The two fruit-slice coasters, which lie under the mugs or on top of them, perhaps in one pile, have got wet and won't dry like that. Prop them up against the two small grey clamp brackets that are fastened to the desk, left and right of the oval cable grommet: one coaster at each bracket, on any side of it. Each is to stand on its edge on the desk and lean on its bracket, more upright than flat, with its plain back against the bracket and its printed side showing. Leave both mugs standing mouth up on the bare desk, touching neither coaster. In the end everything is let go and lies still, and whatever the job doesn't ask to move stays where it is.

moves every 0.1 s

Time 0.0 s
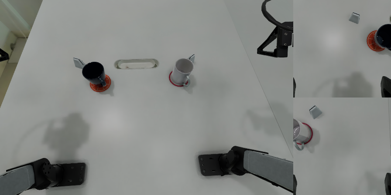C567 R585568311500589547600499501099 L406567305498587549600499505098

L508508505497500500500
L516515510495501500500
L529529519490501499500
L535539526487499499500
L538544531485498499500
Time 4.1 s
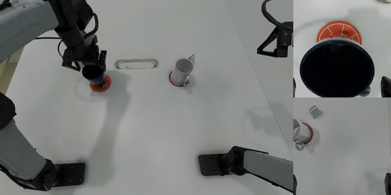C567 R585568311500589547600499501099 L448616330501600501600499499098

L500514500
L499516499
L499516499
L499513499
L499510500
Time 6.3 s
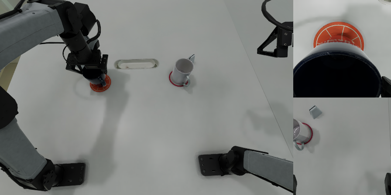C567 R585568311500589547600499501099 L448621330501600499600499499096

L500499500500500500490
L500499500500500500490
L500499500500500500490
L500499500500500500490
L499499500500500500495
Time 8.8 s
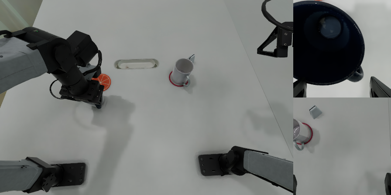C567 R585568311500589547600499501099 L450618297499600495599500483072

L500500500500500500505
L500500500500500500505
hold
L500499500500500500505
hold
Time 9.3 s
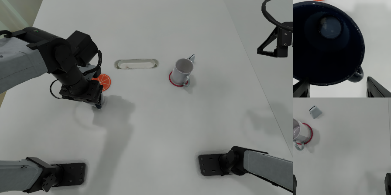C567 R585568311500589547600499501099 L450618297499600495599500483065

L500499500500500500505
L500499500500500500505
hold
L500499500500500500505
hold
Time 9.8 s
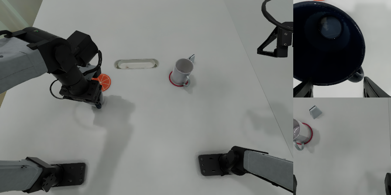C567 R585568311500589547600499501099 L450618297498600495599501483057

L500499500500500499505
L500499500500500499505
hold
L501499500500500500505
hold
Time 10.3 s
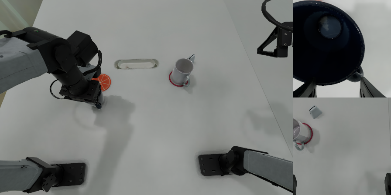C567 R585568311500589547600499501099 L450618297499600494599500483050

L501499500501500500505
L500499500501500500505
hold
L500499501501500500505
L500499501
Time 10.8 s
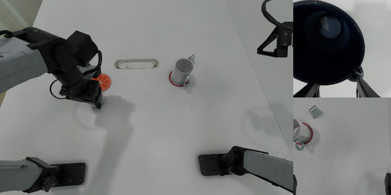C567 R585568311500589547600499501099 L450618297499600494599500483042

L500499501501500500505
L500499501501500500505
hold
L500499501501500500505
hold
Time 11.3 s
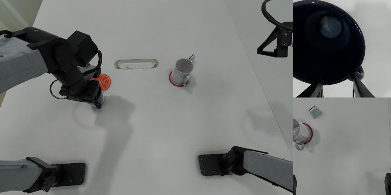C567 R585568311500589547600499501099 L450618297498600494599501483035

L500500501501500499505
L500500501500500499505
hold
L501500500500500499505
hold
